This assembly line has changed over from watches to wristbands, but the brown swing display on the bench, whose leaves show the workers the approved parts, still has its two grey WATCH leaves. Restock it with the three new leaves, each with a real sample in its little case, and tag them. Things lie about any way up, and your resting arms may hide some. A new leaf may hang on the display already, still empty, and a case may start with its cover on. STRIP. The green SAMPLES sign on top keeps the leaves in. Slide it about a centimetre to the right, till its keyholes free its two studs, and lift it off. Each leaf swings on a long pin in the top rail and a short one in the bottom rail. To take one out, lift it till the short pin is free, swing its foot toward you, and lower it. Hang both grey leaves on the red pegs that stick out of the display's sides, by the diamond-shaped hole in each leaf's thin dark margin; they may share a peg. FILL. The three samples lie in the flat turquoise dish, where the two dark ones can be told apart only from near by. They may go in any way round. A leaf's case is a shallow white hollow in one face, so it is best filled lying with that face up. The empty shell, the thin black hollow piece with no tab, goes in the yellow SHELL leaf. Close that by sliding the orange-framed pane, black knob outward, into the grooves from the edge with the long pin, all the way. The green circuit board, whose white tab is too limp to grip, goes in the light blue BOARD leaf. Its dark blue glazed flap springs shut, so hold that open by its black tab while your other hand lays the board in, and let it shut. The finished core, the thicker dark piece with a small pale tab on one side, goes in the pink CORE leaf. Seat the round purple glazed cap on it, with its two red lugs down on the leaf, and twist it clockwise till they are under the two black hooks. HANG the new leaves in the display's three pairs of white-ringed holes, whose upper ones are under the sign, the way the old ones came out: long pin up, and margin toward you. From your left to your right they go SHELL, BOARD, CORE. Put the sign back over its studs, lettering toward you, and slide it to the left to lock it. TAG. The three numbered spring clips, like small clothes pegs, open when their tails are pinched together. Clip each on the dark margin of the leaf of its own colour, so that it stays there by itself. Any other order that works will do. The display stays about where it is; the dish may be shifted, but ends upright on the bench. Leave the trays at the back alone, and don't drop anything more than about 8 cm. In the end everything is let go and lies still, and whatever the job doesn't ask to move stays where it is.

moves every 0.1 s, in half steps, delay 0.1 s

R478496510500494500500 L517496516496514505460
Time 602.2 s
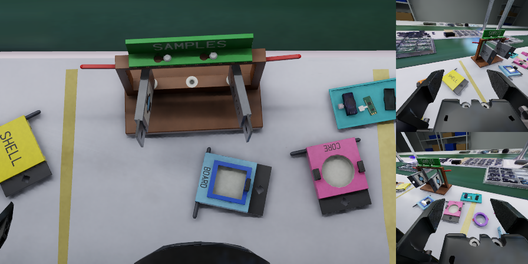C577 R566677266461525588592506539083e554681198 L431679266539525589592492462083e444686202

R454490522500486500500 L537490531494530510460
R434484529501480498500 L551488543492540514460
R429482531501478498500 L556488547491542511479e436466528
R429484531501480498500 L557488550491542511492e433458535
R429486531501480498500 L561484552492542510500
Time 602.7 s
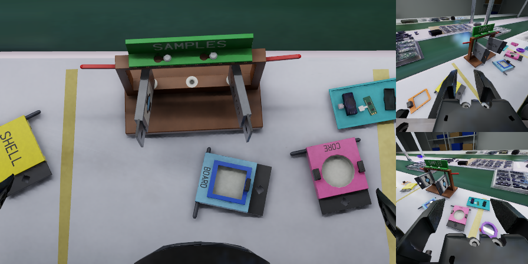C577 R555675272451525584587505549083e556682201 L441676275558536573579498439030e434682209

R427486528501480498500e522498525 L563484552492540508500
R428486526501478498500e527496529 L560484553492540510500
R447492517500482500500 L540492534492526508500
R450492516500484500500 L538492533491524507500e473460549
R448492520501482498500 L546488541492528508500e474452561
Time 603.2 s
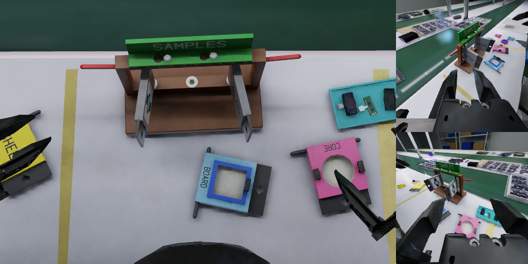C577 R543672277442525578581504559083e560682208 L452673285572543554561499420030e425673223

R454490517501484498500 L539484536495526507500
R452494517498482499500 L543488537493524506500
R447492519498480499500e523490538 L548486542492528510500
R453494515501482498500e522488531 L540484539494524510500
R453494515500482500500 L539496536490524509500
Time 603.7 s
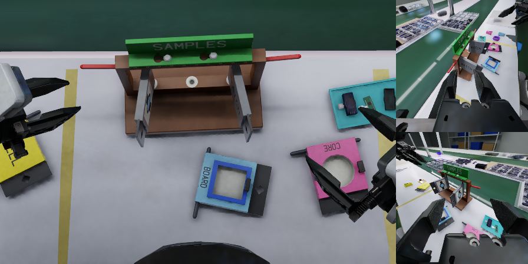C577 R533670282433527570573502569083e564682216 L463669294579550536541501409030e423664237

R449490522502480501500 L546496541491526511500
R455492518500482500500 L538492540495522511500
R456498516498482499500 L538502538493524512500e528460562
R456498516498482499500 L538502538493524512500e535460562
R457494519498482499500 L540496539495524511500
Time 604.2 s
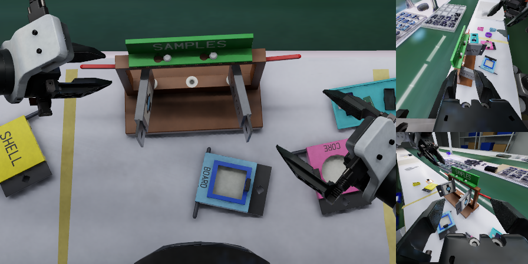C577 R523668286425525561563500578083e566681225 L473667302580557517522499402030e428657252

R465498516498486499500e508486532 L534506532494518510500
R473498513498490499500e510486524 L525502528497514507500
R475496507500490500500 L522498525500512506500
R479492509502492501500 L517494520502508505500e521472522
R484494506502494501500 L515490517503506503500e515470515
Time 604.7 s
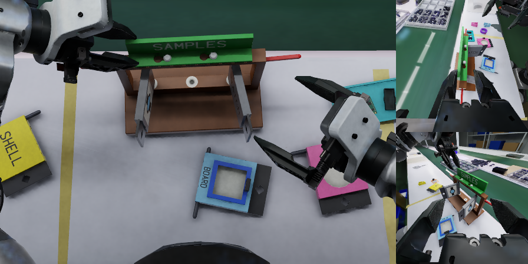C577 R518668289420527554557501582083e567679231 L479670307577563505510495401030e436653261

R487494505 L514488514502506501500
R491494507502496501500 L514488512503506499500
R491492507 L515486511504506500500
R491492505502496501500 L511482511504506500500
R493492506 L512482512504506500500
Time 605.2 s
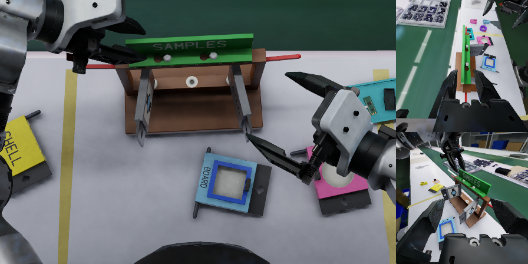C577 R515668289419526552555502584083e566679233 L482671309576564500506493400030e439650264

R493494506503496499500 L512482514504504500500e511474509
R496494505 L507482509507502499500e505476504
R497494503 L506480507506500496500
R498492504 L505482504506500496500
R498492504 L507480505505502498500
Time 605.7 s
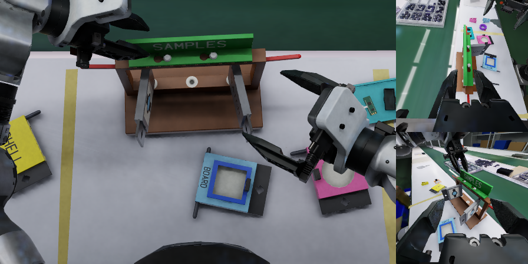C577 R514668290418527551553502585083e566678235 L482671310576565499505493400030e440647265

R498492504 L505480504505502498500
R499494502e507494499 L504478506506500496500
R501496503e508494497 L503484503
L503486503
L502490501
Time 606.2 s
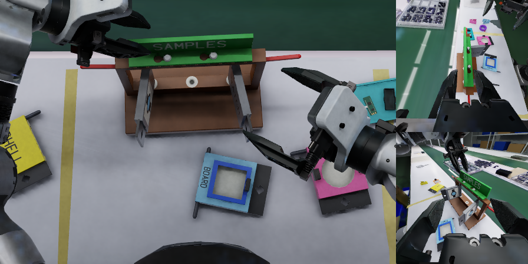C577 R515667290418526551553500585083e567678235 L483670310576565500504495400030e440647265

L502494501
hold
hold
hold
hold
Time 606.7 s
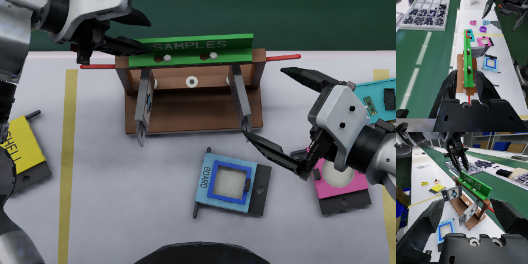C577 R514667290418526551553501585083e567678235 L483669310577564501504496400030e441647265

L504498502
L508496501
L519508501
L530522500
L534528497
L529526497
L524522499
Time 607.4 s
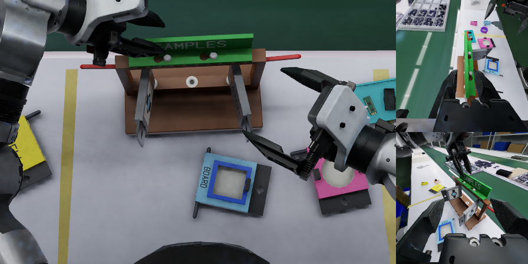C577 R515667290418526551553501585083e567677235 L488672311577564501505496400030e442648266

L516516498
L512514498e500496500
L512514498e498494499
L512516498
L509514499
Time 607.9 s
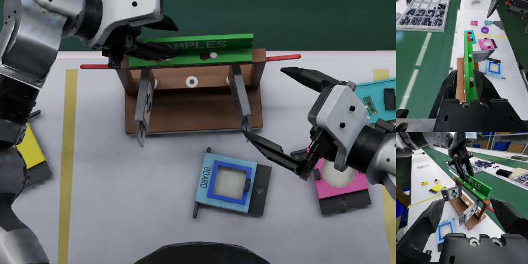C577 R515667290418526551553501585083e567677235 L491674311577564501505496400030e443648266

L509512499
L510512498
L510512498
L508512497
L505510498
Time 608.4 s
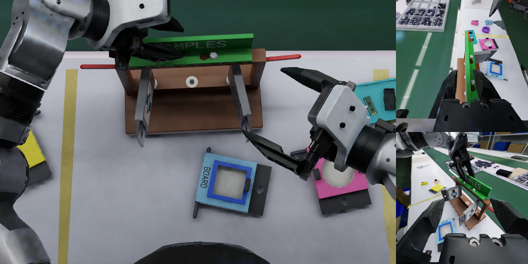C577 R515667290418526551553501585083e567677235 L493675311577564501505496400030e443649267

L501508498
L501506498
L501506498
L501506498
L501506498
L499504497
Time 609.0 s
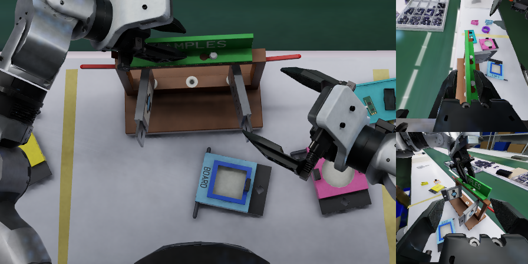C577 R515667290418526551553501585083e567677235 L493676311577564501505496400030e443649267

hold
hold
hold
hold
L499500502504500500495
L499500502507500499495
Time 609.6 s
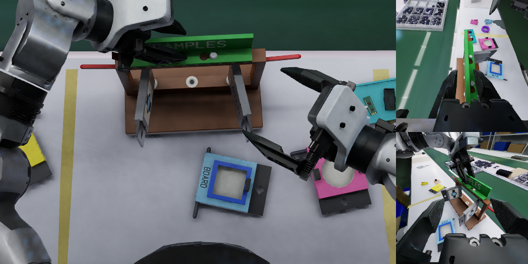C577 R515667290418526551553501585083e567677235 L493676310576564501504496400028e443649267

L500498500507500499490
L502496501504500500490
L502494501503500499490
L502496501501500498492
L506494502501500498493
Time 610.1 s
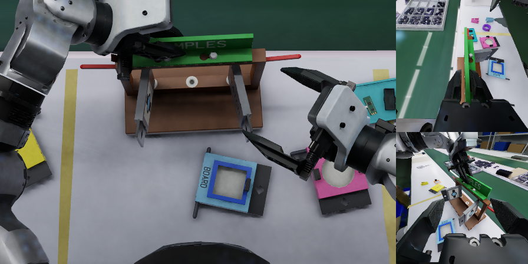C577 R515667290418526551553501585083e567677235 L493677310576565502504498400011e442650266

L510494502501500498495
L513496501501500498495
L514496502501500498495
L514496502
L516496502
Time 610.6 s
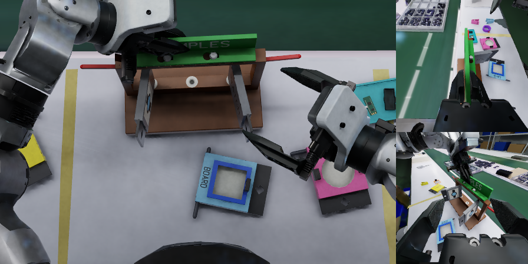C577 R515667290418526551553501585083e567677235 L495677310577564502504498400006e443650266

L513496501500500500505
L508496501
L504496500
L504496500
L504496500
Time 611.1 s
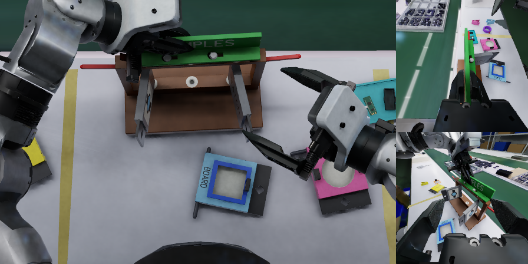C577 R515667290418526551553501585083e567677235 L496677311576564503505498400006e444650267

L504496500
L503496499
L503496499
hold
hold
hold
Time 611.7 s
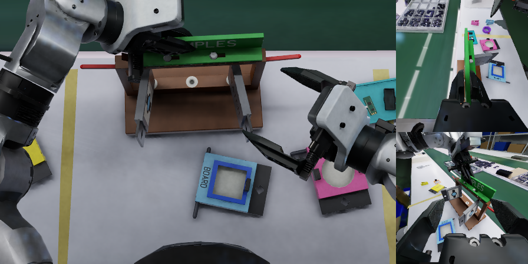C577 R515667290418526551553501585083e567677235 L496676310577564502504498400006e444649267

L502500501498500499508
L506500502496500500500
L506498502
L504500502
L504496502
L504492502
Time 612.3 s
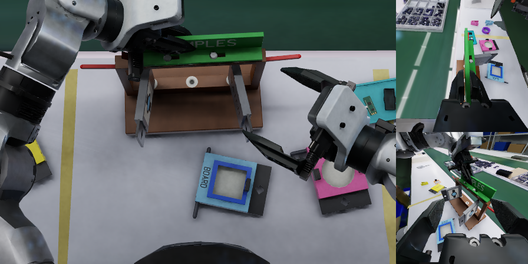C577 R515667290418526551553501585083e567677235 L496676310576565501505496400006e445649267

L504490500
L504490500
L504492500
L504494502
hold
